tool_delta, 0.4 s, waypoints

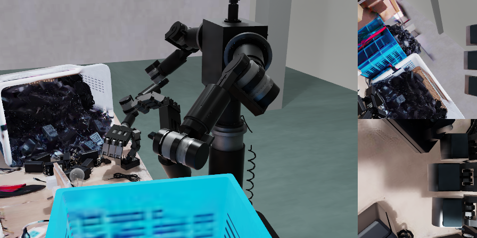R -262 845 1712, -5 99 9, 75 -2 66, 6, tips -113 -71 126, -95 -94 120, -62 -98 114, -40 -117 107. L -113 527 1378, -84 39 37, -38 -92 11, 73, tips -110 56 137, -129 139 139, -104 158 137, -79 176 130. Base. Camera 887, 0 34 94, 100 0 0

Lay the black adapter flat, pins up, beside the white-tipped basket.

R499501505500500500499t499500500i500500500m500500500r500500500 L500500500500500500499t500500500i500501500m500500500r500500500 B500500500
